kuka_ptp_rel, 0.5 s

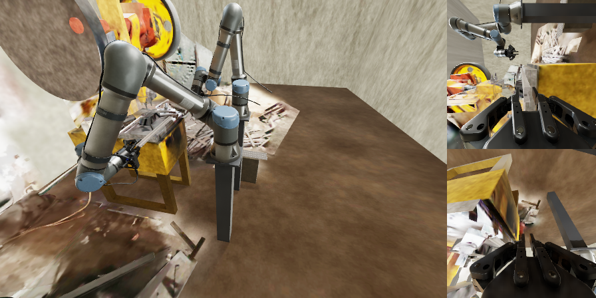R joints -81 -99 -151 -5 129 112, 337 -159 44, 9 65 -75, -99 14 0, 13. L joints -48 -141 -96 -123 45 -91, 484 253 5, -4 -100 -1, 0 1 -100, 32. Camera -141 956 527, 17 -81 -57, -98 -21 0

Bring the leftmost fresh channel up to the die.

R: GRIP(13.9)
L: PTP_REL {A1 4.55, A2 -2.79, A3 6.98, A4 -4.15, A5 4.55, A6 -0.02}
L: GRIP(31.6)
